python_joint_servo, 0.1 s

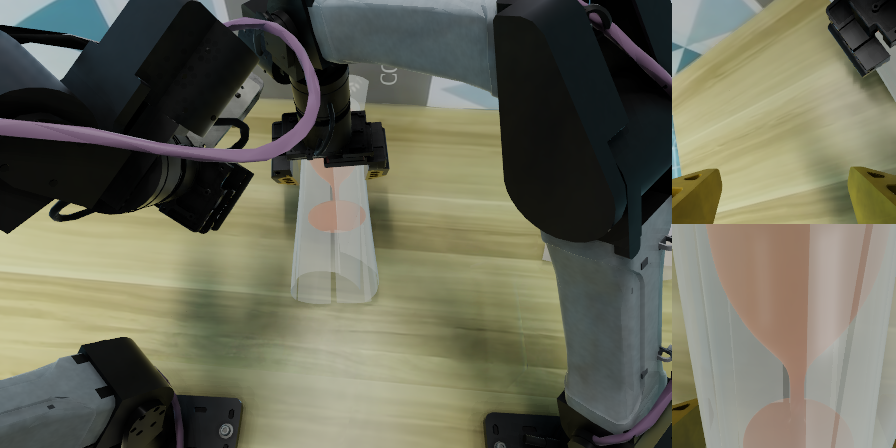R joints 45 119 97 -65 6 38, 304 48 77, 12 -2 -99, 10 -99 3, 84. L joints -41 50 56 -67 -32 -3, 201 173 214, 65 14 -75, -33 -84 -44, 65. Camera -84 3 551, 55 6 -83, 6 -100 -3
right.servo_j([0.781, 2.073, 1.695, -1.126, 0.097, 0.669])
right.gripper.move(0.084)
left.servo_j([-0.714, 0.879, 0.972, -1.175, -0.558, -0.056])
left.gripper.move(0.065)

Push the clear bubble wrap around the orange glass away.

right.servo_j([0.784, 2.115, 1.723, -1.089, 0.088, 0.629])
right.gripper.move(0.094)
left.servo_j([-1.007, 0.924, 0.898, -1.289, -0.792, -0.361])
left.gripper.move(0.059)
